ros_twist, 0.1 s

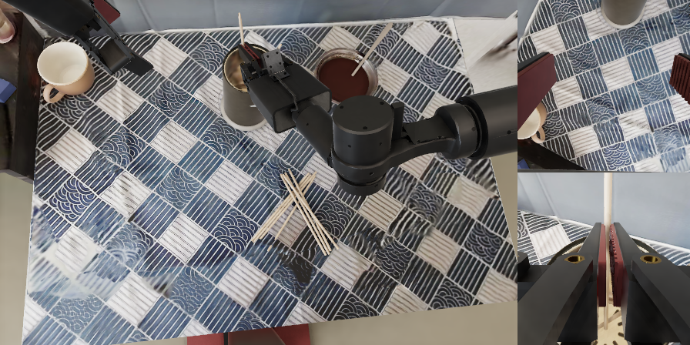R 601 8 188, 81 30 -51, 35 -94 0, 3. L 522 180 333, 17 -30 -94, -89 -47 -1, 84. Camera 216 67 770, 25 -10 -96, -9 -99 8

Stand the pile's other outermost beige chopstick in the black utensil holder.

right_twist: {linear: {x: -0.007, y: 0.004, z: -0.002}, angular: {x: 0.00, y: 0.00, z: 0.00}}
right_gripper: {position: 0.000}
left_twist: {linear: {x: 0.000, y: 0.000, z: 0.000}, angular: {x: 0.00, y: 0.00, z: 0.00}}
left_gripper: {position: 0.085}
